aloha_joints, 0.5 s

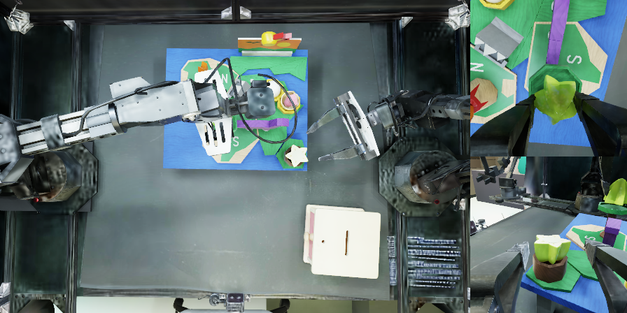R joints -61 8 65 -85 -95 13, 70 -177 163, -43 90 9, 90 43 7, 56. L joints 14 13 -10 0 75 5, 119 27 195, 3 -19 -98, -99 -16 0, 35. Camera 6 -14 861, 5 2 -100, 0 -100 -2
[0.253, 0.222, -0.172, -0.008, 1.316, 0.085, 0.59, -1.069, 0.138, 1.130, -1.483, -1.652, 0.232, 0.95]

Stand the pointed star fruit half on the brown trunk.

[0.253, 0.228, -0.159, -0.008, 1.298, 0.086, 0.00, -1.069, 0.138, 1.130, -1.483, -1.652, 0.232, 0.96]
